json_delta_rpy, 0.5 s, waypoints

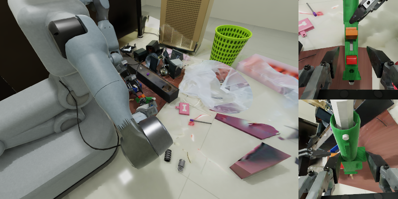R 306 -139 166, 65 62 -44, 6 -62 -78, 43. L 302 -63 172, 8 -81 -57, -99 -10 1, 47. Camera -97 -660 893, 43 53 -74, 77 -63 0

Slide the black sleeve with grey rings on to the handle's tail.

{"right": {"position": {"x": -0.6, "y": -2.5, "z": -1.4}, "rotation": {"roll": -0.3, "pitch": 0.0, "yaw": -0.1}, "grip": 0.00}, "left": {"position": {"x": 4.5, "y": -36.0, "z": -29.3}, "rotation": {"roll": 0.3, "pitch": 0.1, "yaw": 0.2}}}
